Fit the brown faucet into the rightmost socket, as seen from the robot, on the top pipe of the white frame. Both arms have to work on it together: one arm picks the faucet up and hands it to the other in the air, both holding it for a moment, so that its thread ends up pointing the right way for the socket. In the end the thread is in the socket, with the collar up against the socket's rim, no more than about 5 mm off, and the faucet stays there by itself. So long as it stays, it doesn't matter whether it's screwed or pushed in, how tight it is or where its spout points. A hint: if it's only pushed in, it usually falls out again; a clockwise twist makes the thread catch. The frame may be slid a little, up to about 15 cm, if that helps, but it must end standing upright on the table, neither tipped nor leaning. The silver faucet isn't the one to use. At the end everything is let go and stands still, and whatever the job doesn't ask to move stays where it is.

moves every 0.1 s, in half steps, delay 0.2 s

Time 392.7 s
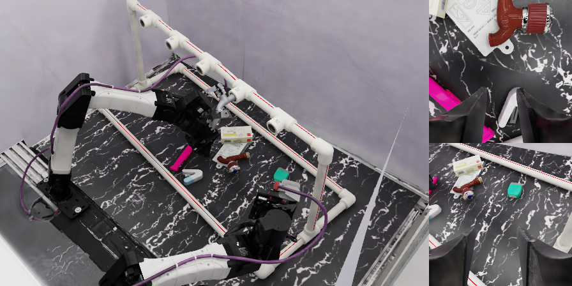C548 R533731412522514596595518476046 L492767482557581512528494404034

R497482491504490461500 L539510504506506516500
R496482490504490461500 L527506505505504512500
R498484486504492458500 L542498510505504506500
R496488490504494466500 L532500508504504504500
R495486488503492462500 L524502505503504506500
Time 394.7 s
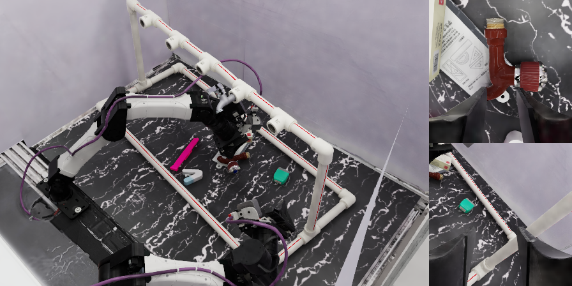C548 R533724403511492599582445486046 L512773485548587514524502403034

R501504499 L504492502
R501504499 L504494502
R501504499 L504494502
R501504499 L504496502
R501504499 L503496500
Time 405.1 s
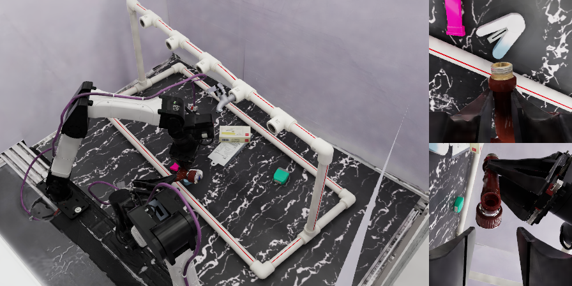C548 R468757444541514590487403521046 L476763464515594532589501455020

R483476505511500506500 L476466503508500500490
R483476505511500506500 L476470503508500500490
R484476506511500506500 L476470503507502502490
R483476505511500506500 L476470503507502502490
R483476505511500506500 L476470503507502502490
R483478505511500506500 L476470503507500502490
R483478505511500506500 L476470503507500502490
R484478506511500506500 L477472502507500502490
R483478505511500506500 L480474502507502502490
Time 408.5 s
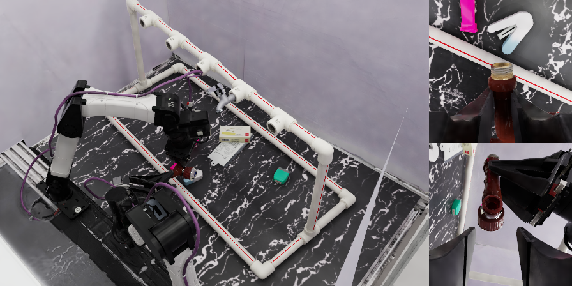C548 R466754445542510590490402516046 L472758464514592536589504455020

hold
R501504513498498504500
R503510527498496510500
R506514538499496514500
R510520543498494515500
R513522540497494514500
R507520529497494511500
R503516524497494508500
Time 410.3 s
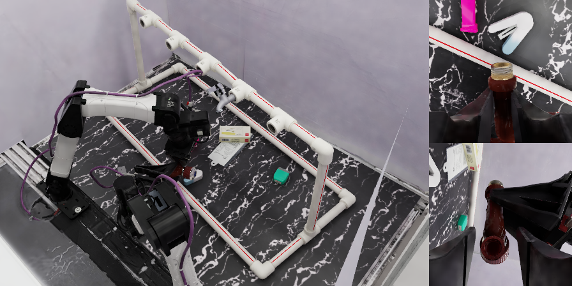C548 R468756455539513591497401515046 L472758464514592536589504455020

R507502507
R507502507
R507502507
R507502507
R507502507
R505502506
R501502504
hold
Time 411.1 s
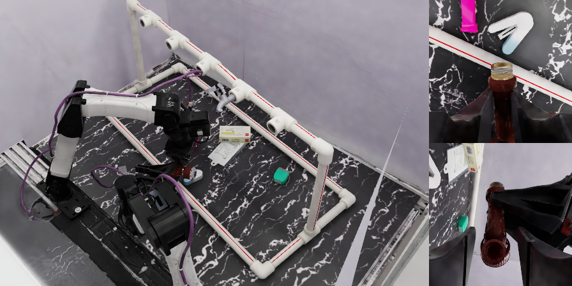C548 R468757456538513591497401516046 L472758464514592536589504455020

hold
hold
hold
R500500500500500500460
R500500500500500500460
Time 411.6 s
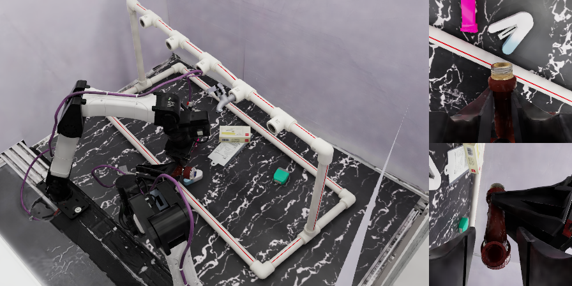C548 R468757457538514592498401516046 L472758464514592536589504455020

R500500500500500500466
R500498500500500500478
R500500500500500500478
R500500500500500500478
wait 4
L499502499499500499519
L499502499499500499519
L500502500499500499518
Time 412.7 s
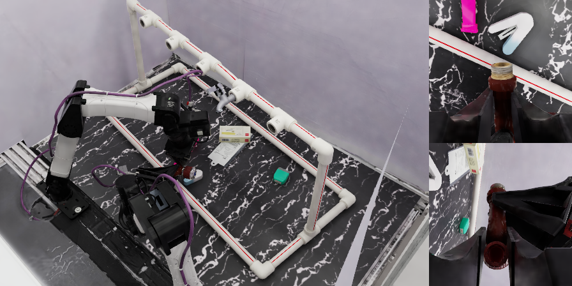C548 R468757457538514592498401516023 L472758464514592536589504455020

hold
hold
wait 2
L499472499497504494500
L496442498496504490500
L496442498497504491500
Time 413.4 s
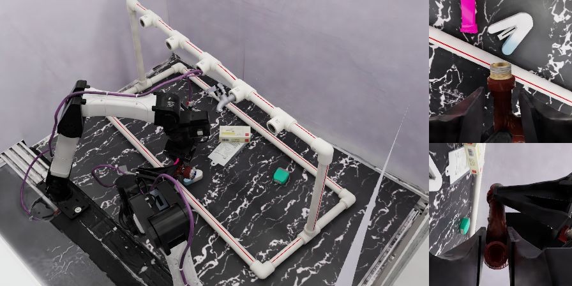C548 R468757457537514592499401515023 L473758464514592536589503455037

L475424496494510479500
L452416493493514469500
L444426492494516470500
R508490485505504506490 L442454491493516466500
R515482472512506513490 L451496491494516464500
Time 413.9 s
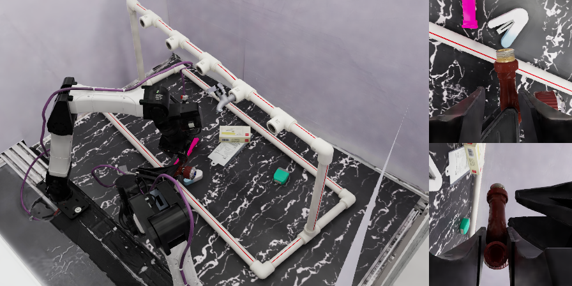C548 R468757457537514592499401515023 L471752463521592534588497453037

R527470456523508522490 L455536493494516473500
R538456438533512532490 L473534495492514474500
R544438432541516541490 L507508499495510474500
R542424434546516544490 L521498499496508481500
R539424436546516547490 L523496501498506489500
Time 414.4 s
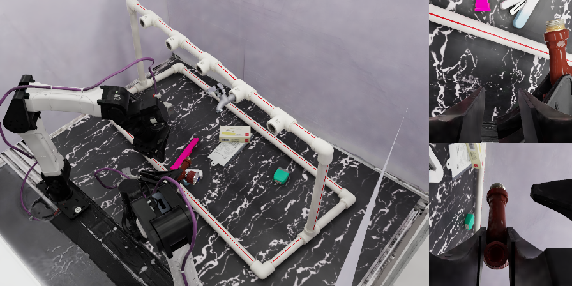C548 R472756452539512591506401510023 L455750461539587528582480447037

R538430435545516546490 L515498502499504493500
R536436436545514546490 L510500502
R535438438544514544490 L507502502
R536440439541512544490 L506502503
R535438440541512544490 L506502503
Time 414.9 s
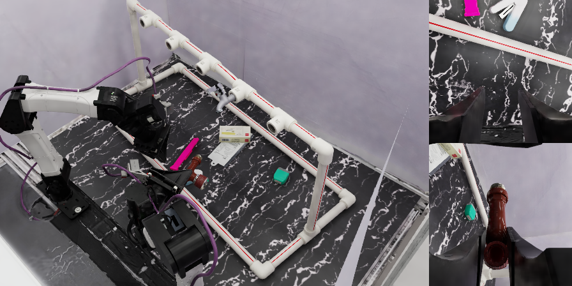C548 R479743442547499588530406483023 L457749461545585527580475446037

R535438443541512544490 L506502503
R533442445539510542490 L506502503
R532450449535510541490 L506502503
R531452452534508539490 L506502503
R533450456534508539490 L504504502
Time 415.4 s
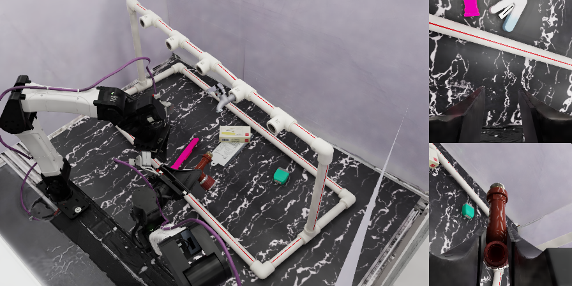C548 R487729433557489582549425456023 L457749461545585527580475446037

R531450460533508535490 L501504501
R532450464531510534490 L500504500
R532444470531510534490
R535436473534510537490
R538432476535510538490
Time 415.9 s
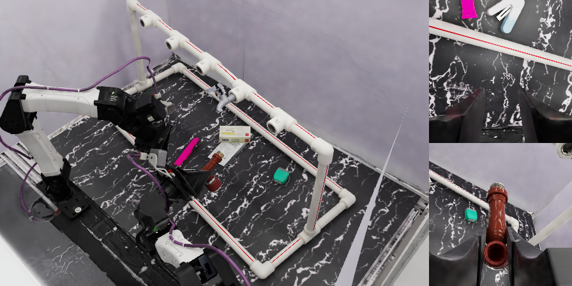C548 R493718424565486575561451438023 L458749461546585527579474445037

R538434479534508537490
R537442484531508534490
R536450491527506532490
R534460498523506528490
R525472504518502522490
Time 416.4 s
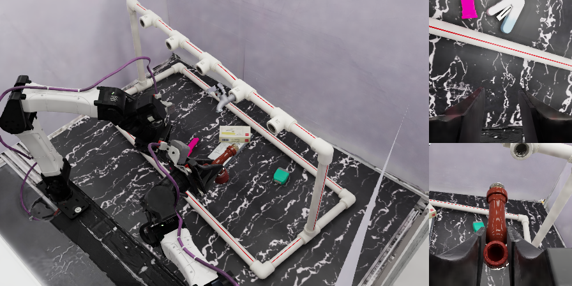C548 R502704419575486564563486424023 L458749462546585526579474445037

R521484511512500516490
R516494515507498513490
R514494517507496510490
R506496516504494507490
R504500519503490503490
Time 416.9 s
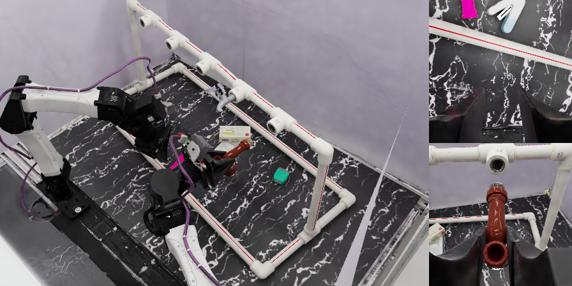C548 R509697418582489557557507418023 L458749461546585526579474445037

R503504521500490500490
R505502523499490499490
R505500523499490499490
R499498523497490497490
R496502520496490498490
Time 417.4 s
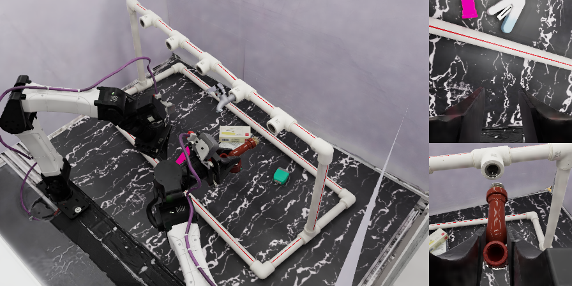C548 R512696419583490555556513418023 L458749461546585526579474445037

R491502517494490497490
R491502514494490497490
R491502511496490496490
R493502510497492497490
R493502510497492497490
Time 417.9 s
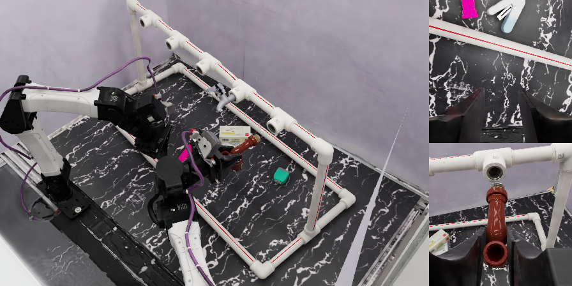C548 R513696420582490556557513419023 L458749461546585526579474445038

R494502508497492497490
R494502508497492497490
R494502508497492497490
R494502508497492497490
R494502508496492498490
R496502507496494498490
R496502504497494497490
R496498504
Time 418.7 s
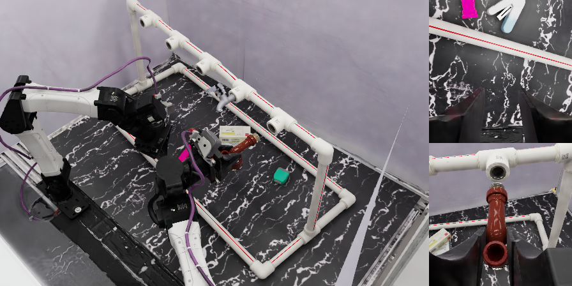C548 R512696421582490557558513419023 L458749461546585526579474445037

R496498504
R497498503
hold
R497498503
hold
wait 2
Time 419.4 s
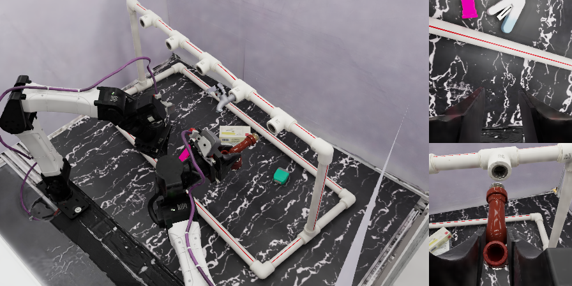C548 R512696421581490558559512420023 L458749461546585526579474445037

hold
hold
hold
hold
hold
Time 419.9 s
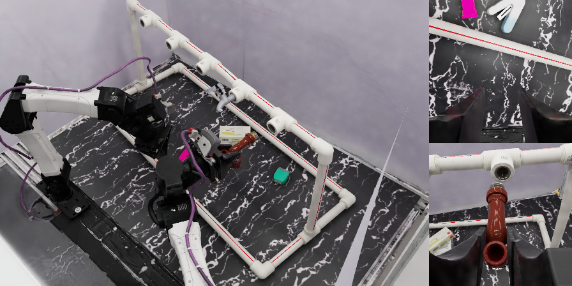C548 R512696422580490559560512421023 L458749461546585526579474445038

hold
R510506502
R520508506497500503490
R526508511
R528510515497494506490
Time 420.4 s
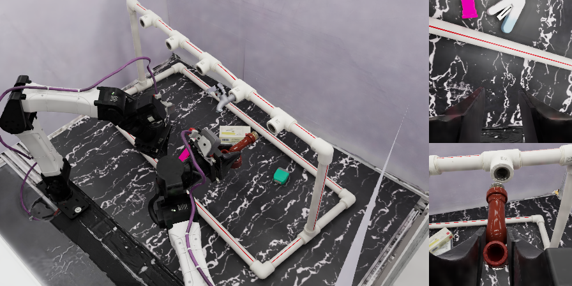C548 R512696422580490559560511421023 L458749461546585526579474445038

R522502521500492506490
R516496523503492506490
R509494522504492504490
R502496520504494504490
R504496519504496504490
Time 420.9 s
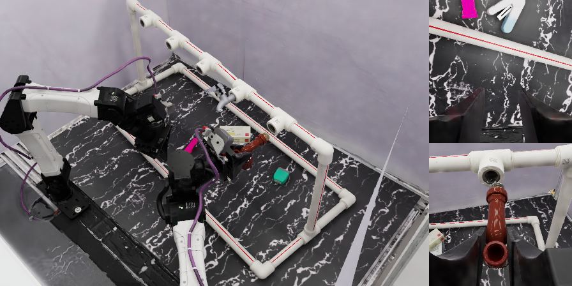C548 R519698423580492559559509420023 L458749461546585526579474445038

R506492516504498504490
R507490513
R507488510506498503490
R505488512506498503490
R504488510506500503490
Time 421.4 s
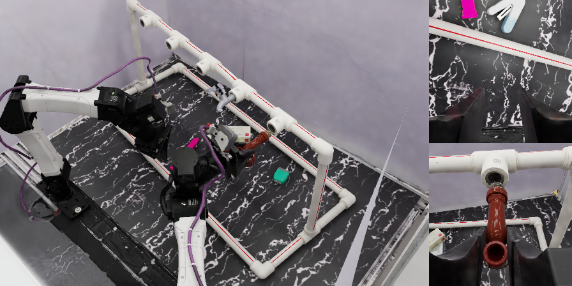C548 R521698425579492560561509421023 L458749461546585526579474445038

R504490510506500503490
R501488507506500503490
R501488504507500504490
R500486503507500504490
R500486503507500504490
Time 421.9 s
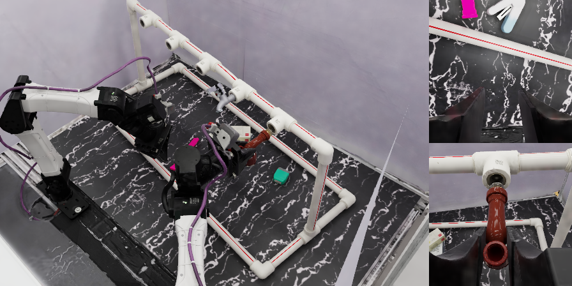C548 R521698426579492561561508422023 L458749461546585526579474445038

R500486503507500504490
R500488503506502503490
R500488503506502503490
R499488501506502503490
R500488500506502503490
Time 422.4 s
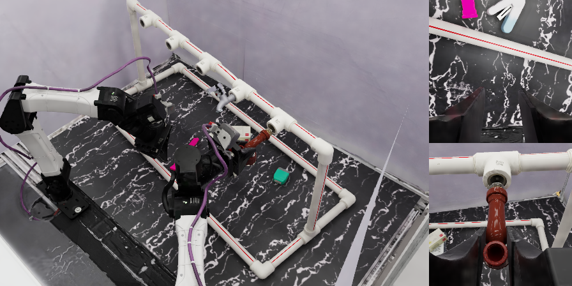C548 R521698427579492561562509422023 L458749461546585526579474445038

R500488500506502503490
R500488500506502503490
R500488500506502503490
R500488500506502503490
R500488500506502503490
R500494500
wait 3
R501502501503502500490
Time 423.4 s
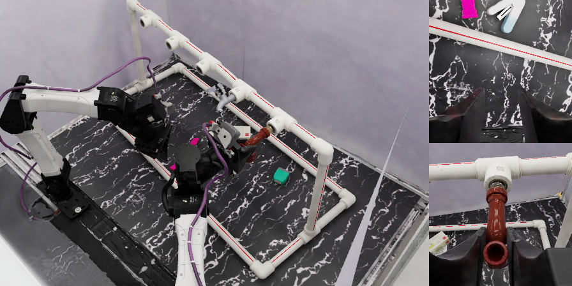C548 R521697427579492561562511422023 L458749461546585526579474445038

R503502503506504500490
R504502504506502500490
R506500503506502500490
R506502503
R504502504
R507502504
R508502506
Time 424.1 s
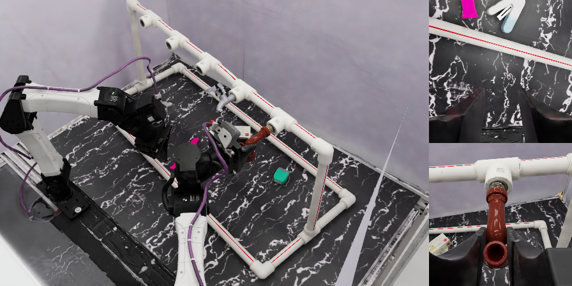C548 R522696428579491560561512422023 L458749461546585526579474445038

R510500507
R510498510
R508496512
R510498510
R508498509507498504490
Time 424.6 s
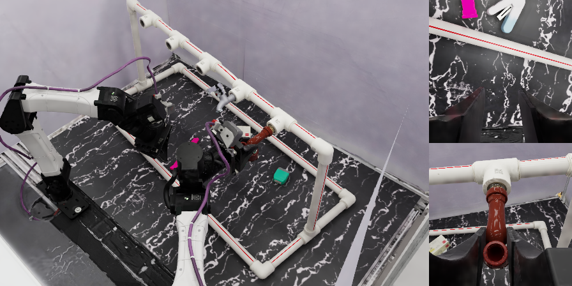C548 R523697428580491560560513421023 L458749461546585526579474445038

R505498506514496509490
R505498506519496515490
R504498504525494518490
R504498504529492522490
R504498502530492524490
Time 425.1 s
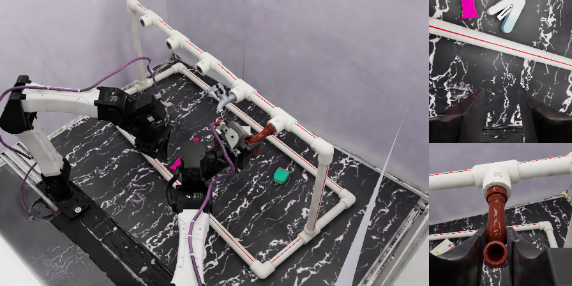C548 R524696429580491560560518422023 L458749461546585526579474445038

R504498502536490527490
R503498500539490530490
R501498501543490531490
R500498500545488534490
R499500499548488534490
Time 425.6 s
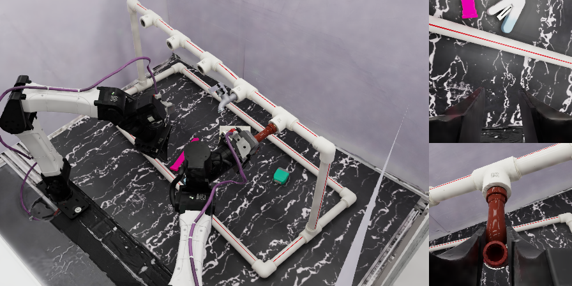C548 R526696430579492560558539428023 L458749461546585526579474445038

R497500497550488536490
R497500497552488536490
R497498497552488536490
R497498497552488536490
R496498498552488536490
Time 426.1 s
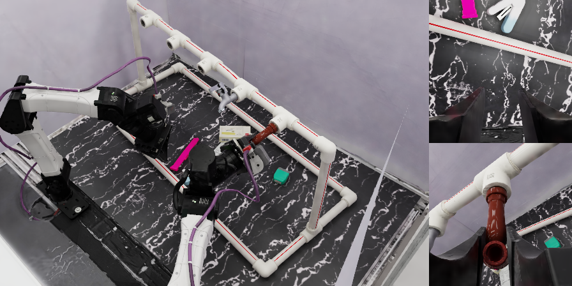C548 R526697430578493562549568445023 L458749461546585526579474445038

R496498498552488536490
R496498498552488536490
R497498497552488536490
R497498497552490536490
R496496498540492526490
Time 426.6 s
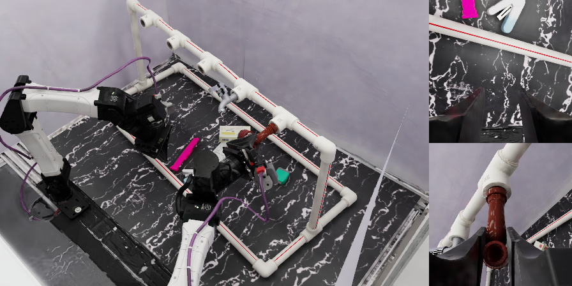C548 R526697430577493563534588468023 L458749461546585526579474445038

R496496498528494515490
R496496498518494508490
R496496498514496503490
R496496498513496502490
R496496498511496500490
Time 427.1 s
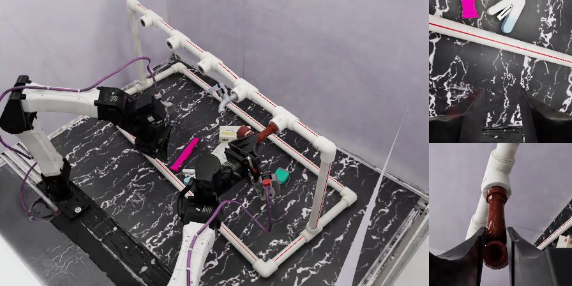C548 R526697430577493564523596482023 L458749461546585526579474445038

R496496498511496500490
R496496498510496499490
R496496498510496499490
R496496498510496499490
R496496498508496500490
R496496498508496500490
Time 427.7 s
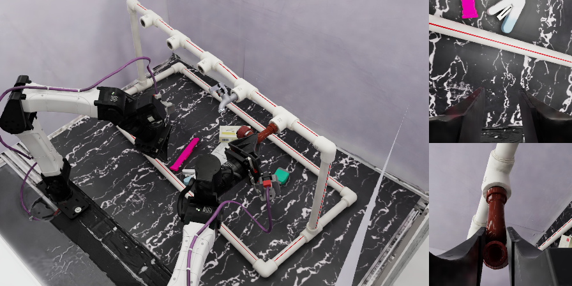C548 R526697430577493564522596484023 L458749461546585526579474445038

R496496498508496500490
R496496498508496500540
R496496498508496500540
R496496498508496500540
R497504497504498499523
R500514500499500499519
R500520503494500500512
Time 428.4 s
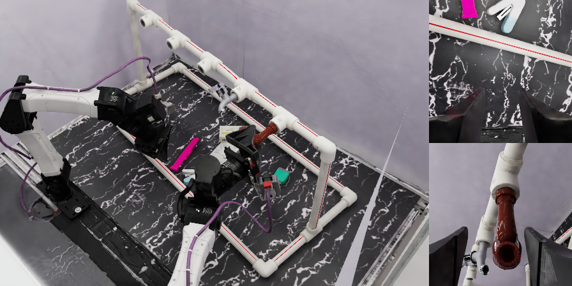C548 R526695430576490564522597489063 L458749461546585526579474445038

R500522503492500500500
R500522503492500500500
R501522504492500500500
R489532494492500500500
R478540485492500500500
R464544473492500500500
R460536469492502500500
